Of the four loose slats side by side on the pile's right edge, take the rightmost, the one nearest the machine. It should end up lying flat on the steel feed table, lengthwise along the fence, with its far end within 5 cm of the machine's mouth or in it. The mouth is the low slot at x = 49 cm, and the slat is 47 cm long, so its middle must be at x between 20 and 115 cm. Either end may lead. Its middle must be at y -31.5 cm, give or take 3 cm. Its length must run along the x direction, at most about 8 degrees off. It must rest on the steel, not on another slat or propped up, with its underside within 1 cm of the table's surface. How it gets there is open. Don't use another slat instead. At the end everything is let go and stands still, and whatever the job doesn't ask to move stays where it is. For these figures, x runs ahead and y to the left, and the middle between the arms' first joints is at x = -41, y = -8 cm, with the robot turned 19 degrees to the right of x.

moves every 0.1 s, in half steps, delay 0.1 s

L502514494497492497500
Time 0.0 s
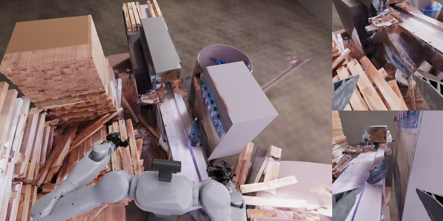C557 R580772341480526594598501521079e570722214 L438775380529559575593500464079e388710265

L506530490493484495500
L514546482490480492491
L517552479491476490491e507534505
L518558477489472489489e508540507
L521554480490472487493
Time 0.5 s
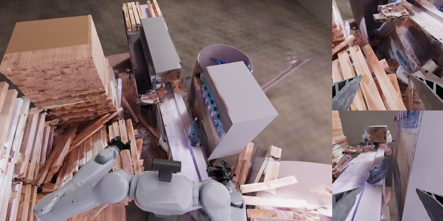C557 R580772341480526594598501521079e570722214 L439785377518563575598493482070e389714267

L521556480489474489491
L519558480489472489494
L517558479489472489491
L517558479488472487493
L517554485490472487491
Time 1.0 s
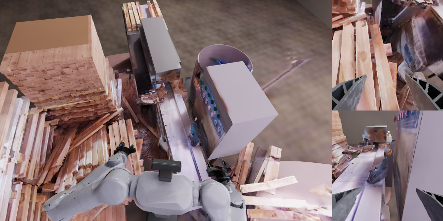C557 R580772341480526594598501521079e570722214 L443800371505569572598483510056e392725269

L514546493493476491494
L510534496494482493500
L506528500497490497500
L507526505
L505522504
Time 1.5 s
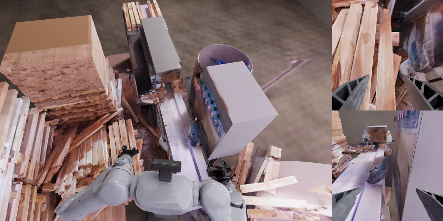C557 R580772341480526594598501521079e570722214 L445810369498573568594478526049e398736267

L503518503
L502514501
L502512501
L504512502
L503512503
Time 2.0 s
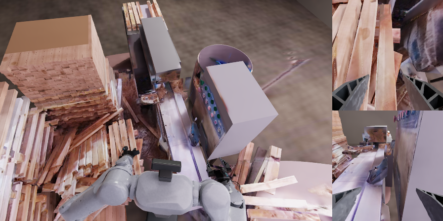C557 R580772341480526594598501521079e570722214 L446814369498573568594478526049e400739268

L501512503
L501508503
hold
hold
hold
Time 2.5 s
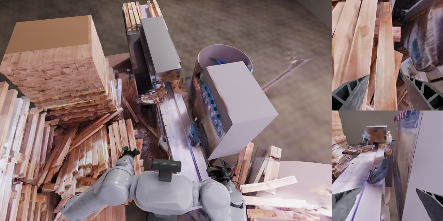C557 R580772341480526594598501521079e570722214 L446816370498573568594478526049e401740268

hold
L501514503502500496500
L502528505504500495500
L500534504
L503534503
L503520503501500498500
L503516503
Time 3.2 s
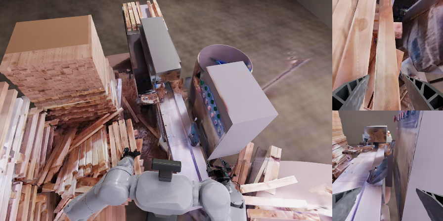C557 R580772341480526594598501521079e570722214 L447822371500572569593476526049e403743268

L502518505
L503518503
L503510503
L503508503
L501510503
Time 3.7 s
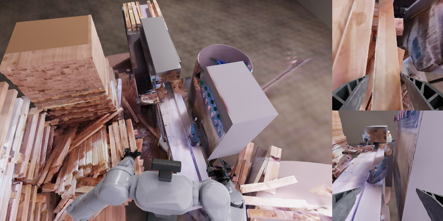C557 R580772341480526594598501521079e570722214 L447826372500572570593475526049e405745269

L502512501
L501512503
L503510503
L501506503
L502502501500498500460
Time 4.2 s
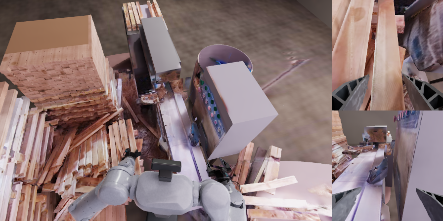C557 R580772341480526594598501521079e570722214 L448829372500572569593475526049e407747270

L500500500500498500460
L500500500500500500461
L500500500500500500461
L500500500500500500461
hold
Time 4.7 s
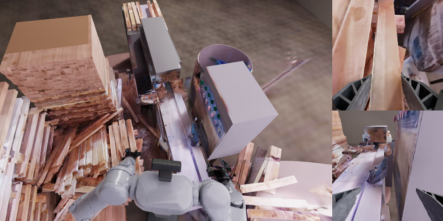C557 R580772341480526594598501521079e570722214 L448829373500572570593475526040e407747270

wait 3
L496480498
L491460496
L493430501
L498412504
L530410516501504509490
L558418528500506517490
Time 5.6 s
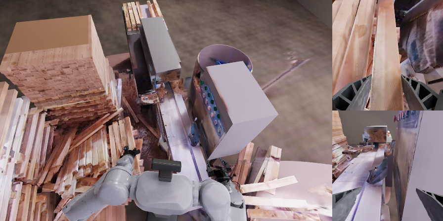C557 R580772341480526594598501521079e570722214 L447816372498573568594477527040e404743270

L585422536501506513490
L589426540502506512490
L591432541502506512490
L592432544501504513490
L585446541501504509490
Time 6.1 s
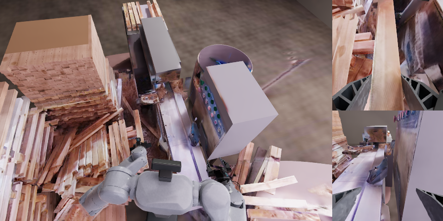C557 R580772341480526594598501521079e570722214 L466799379489574566597494523040e416756281

L576458542501504507490e597546542
L561470536501504509490e598538529
L566476535
L563482536
L560482537e584512527
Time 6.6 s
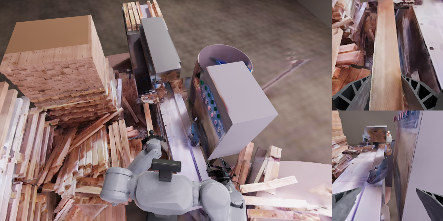C557 R580772341480526594598501521079e570722214 L483792388486574566598500520040e439766292

L560486539e588508523
L564494539
L559496541
L558496543
L560496544e572490529
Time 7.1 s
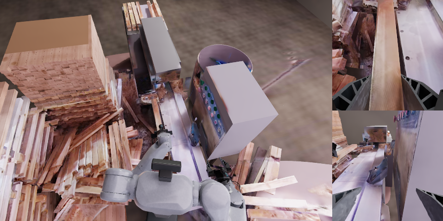C557 R580772341480526594598501521079e570722214 L498790397486574566598500520040e456767301

L560496544e575486522
L562500538
L559498541
L556496542
L556500542
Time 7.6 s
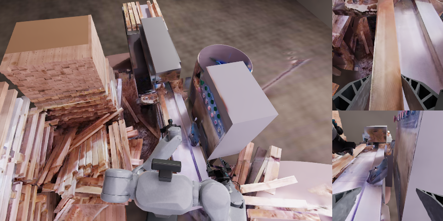C557 R580772341480526594598501521079e570722214 L513791408486574566598500520040e471763309

L551504540e547472534
L542504534e540474529
L534506527
L517500518
L512502513
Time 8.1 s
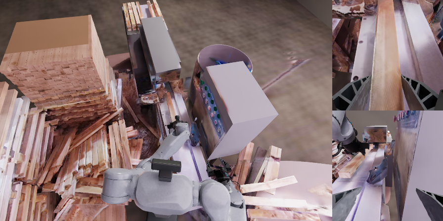C557 R580772341480526594598501521079e570722214 L524793415487574566598500520040e479758317

L513506516
L513506516
L512502513
L509500510
L507500509
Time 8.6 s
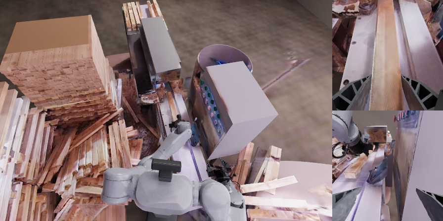C557 R580772341480526594598501521079e570722214 L527795419486574566598500520040e481755320

L507500509e497490518
L507500509e496490520
L504498512
L503500508
L503498503
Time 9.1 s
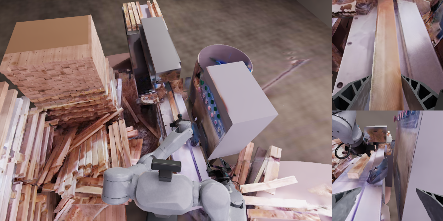C557 R580772341480526594598501521079e570722214 L528796420486574566598500520040e481754323

L502496501
L501494503
L501494503
L501494503
L502496501
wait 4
L498508514
L498514527
L493520538
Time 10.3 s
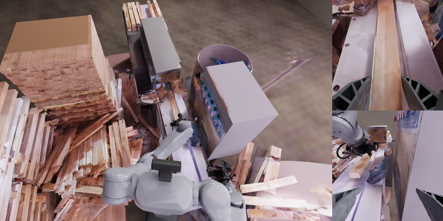C557 R580772341480526594598501521079e570722214 L529797423487573567598500520040e482752325

L491520544
L489514543
L489510539
L492506525e495478528
L492504520e494480526
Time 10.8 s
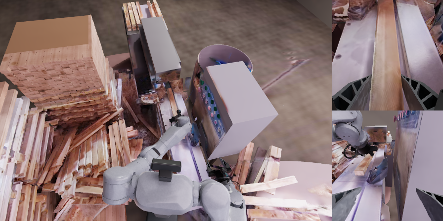C557 R580772341480526594598501521079e570722214 L528800432487573567598500520040e483747331

L490502524
L491504522
L494506515
L496504509
L497504507
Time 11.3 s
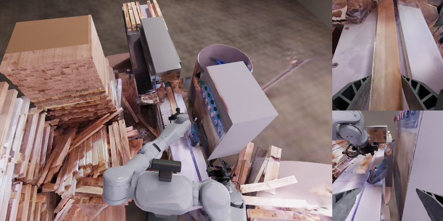C557 R580772341480526594598501521079e570722214 L526801437486573567598500520040e483742336

L496506509
L496506509
L496506509
L497506507e498484514
L498504506e495490511
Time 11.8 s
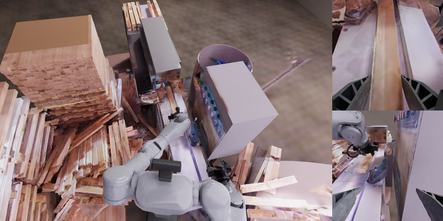C557 R580772341480526594598501521079e570722214 L526802439486573567598500520040e484740337

L491500505
L495502502
hold
L496502498
hold
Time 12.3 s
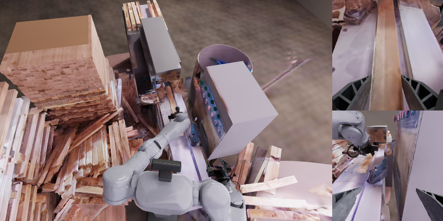C557 R580772341480526594598501521079e570722214 L526802440486573567598500520040e483738339

hold
L497504501
hold
hold
hold
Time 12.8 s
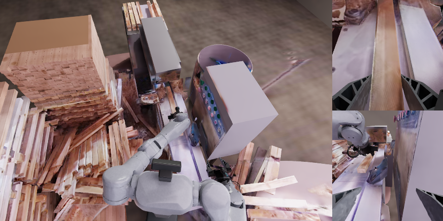C557 R580772341480526594598501521079e570722214 L525803440486573566598500520040e483738339

hold
L500498500500500500514
L500498500500500500509
L500500500500500500506
L499504497
hold
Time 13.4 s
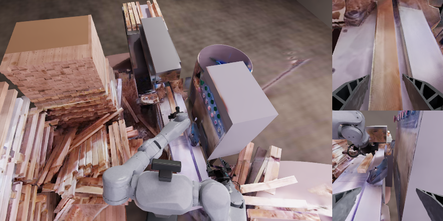C557 R580772341480526594598501521079e570722214 L526802440487573567598500520048e483738339

hold
L502482490
L503462482
L504444474501500498504
L498438467
L496442466501502498508
L494446467501502498506
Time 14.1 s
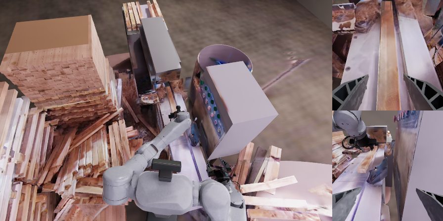C557 R580772341480526594598501521079e570722214 L526791435485573567598501521051e479744336

L495472481
L500492494
L498504499
hold
hold
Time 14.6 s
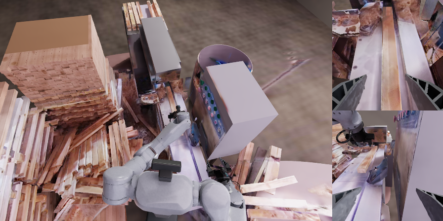C557 R580772341480526594598501521079e570722214 L525784431486573567598500520057e477747334

hold
hold
hold
hold
hold
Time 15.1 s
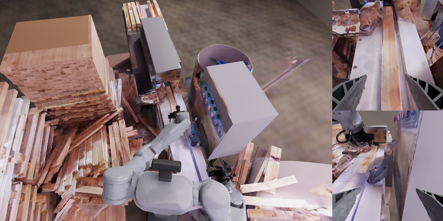C557 R580772341480526594598501521079e570722214 L525785431486573567598500520057e477747334

hold
hold
hold
hold
hold
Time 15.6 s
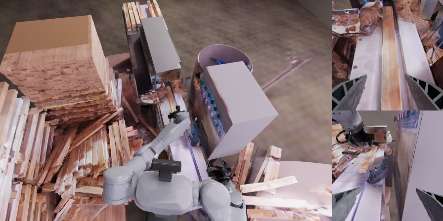C557 R580772341480526594598501521079e570722214 L525785431486573567598500520057e477747334

done
